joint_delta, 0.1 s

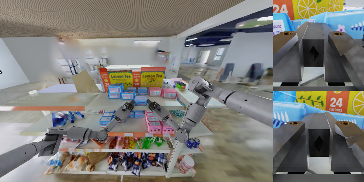R joints 0 83 -51 -101 -29 99 138, 697 -97 395, 80 57 20, 55 -82 14, 0. L joints 40 68 -8 -92 59 59 -107, 695 42 392, 82 -54 19, -53 -84 -12, 0. Torso joints 151. Base. Camera 96 -1 792, 90 2 -44, 1 -100 -1

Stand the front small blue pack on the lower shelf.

R515496501483507498499500 L495498496485485500518500 B500500500
